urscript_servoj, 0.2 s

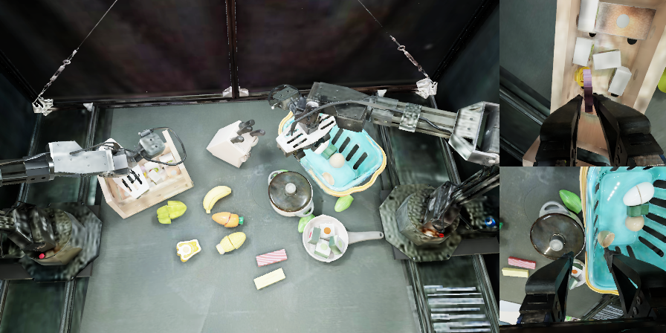R joints -28 -2 14 1 78 32, 146 -164 166, -1 -2 -100, 52 -85 1, 37. L joints 22 -18 50 21 54 -26, 147 275 84, 31 1 -95, -77 -58 -26, 9. Camera -252 -10 973, 42 -2 -91, -5 -100 0
servoj([-0.4853, -0.0354, 0.2447, 0.0182, 1.3677, 0.5512]) # right
rq_move(91) # right
servoj([0.3885, -0.3151, 0.8696, 0.3673, 0.9342, -0.4532]) # left
rq_move(216) # left

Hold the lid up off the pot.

rq_move(97) # right
servoj([0.3889, -0.3000, 0.9003, 0.3775, 0.9033, -0.4665]) # left
rq_move(255) # left
